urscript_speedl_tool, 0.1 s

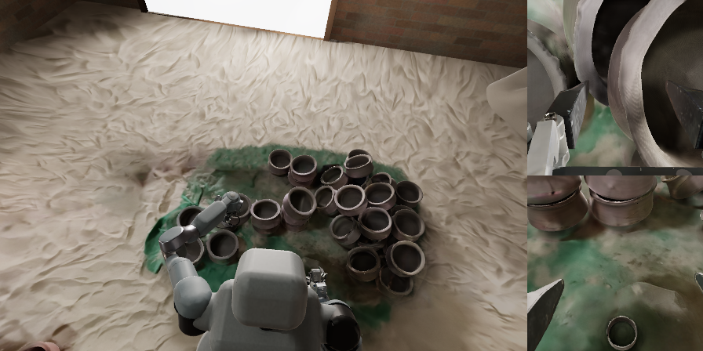R 248 1377 380, -6 58 81, 100 0 8, 101. L -178 1463 690, -11 98 16, 40 -10 91, 61. Camera 1626, 1 83 56, 100 -1 0

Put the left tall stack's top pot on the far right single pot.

speedl(in_tool([0.000, 0.000, 0.000, 0.00, 0.00, 0.00]), a=5) # right
rq_move(0) # right
speedl(in_tool([0.004, 0.005, 0.030, -0.01, 0.04, 0.02]), a=5) # left
rq_move(99) # left
